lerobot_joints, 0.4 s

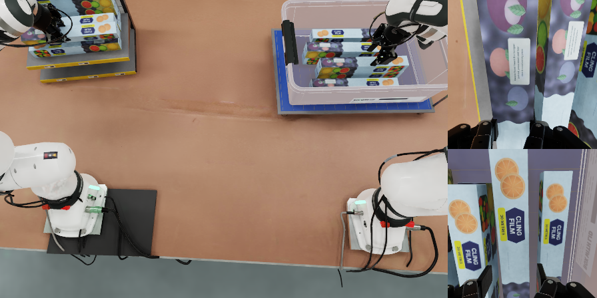R joints -6 7 4 -128 16 132 72, 526 -505 170, -4 20 -98, -100 -9 2, 60. L joints 11 -3 -1 -139 -25 147 -68, 537 602 208, 28 -17 -94, 95 17 25, 37. Camera -196 -1 1142, 33 1 -94, 5 -100 0
{"right_j1.pos": -6.2, "right_j2.pos": 6.5, "right_j3.pos": 4.0, "right_j4.pos": -128.4, "right_j5.pos": 15.8, "right_j6.pos": 132.1, "right_j7.pos": 72.3, "right_grip.pos": 67, "left_j1.pos": 11.1, "left_j2.pos": -3.1, "left_j3.pos": -0.9, "left_j4.pos": -138.7, "left_j5.pos": -24.9, "left_j6.pos": 147.5, "left_j7.pos": -67.5, "left_grip.pos": 42}

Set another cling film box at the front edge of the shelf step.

{"right_j1.pos": -6.6, "right_j2.pos": 7.2, "right_j3.pos": 3.8, "right_j4.pos": -130.0, "right_j5.pos": 16.9, "right_j6.pos": 135.2, "right_j7.pos": 70.7, "right_grip.pos": 67, "left_j1.pos": 11.8, "left_j2.pos": -2.1, "left_j3.pos": 0.0, "left_j4.pos": -138.4, "left_j5.pos": -25.8, "left_j6.pos": 147.0, "left_j7.pos": -64.4, "left_grip.pos": 0}
